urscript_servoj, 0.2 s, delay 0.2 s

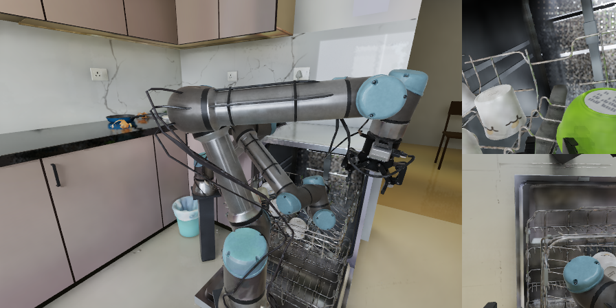R joints 62 -111 106 -81 -77 -68, 375 -364 826, 6 23 -97, -64 76 14, 87. L joints 20 -41 73 -55 -49 32, 464 18 552, 37 88 -29, 85 -45 -27, 26. Camera -158 -838 1115, 24 92 -30, 97 -26 0
servoj([1.0828, -1.9374, 1.8438, -1.4155, -1.3380, -1.1802]) # right
rq_move(1) # right
servoj([0.3550, -0.7087, 1.2764, -0.9651, -0.8554, 0.5518]) # left
rq_move(180) # left

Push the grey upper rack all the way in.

servoj([0.3778, -0.8379, 1.2540, -1.0763, -0.9838, 0.7205]) # left
rq_move(179) # left
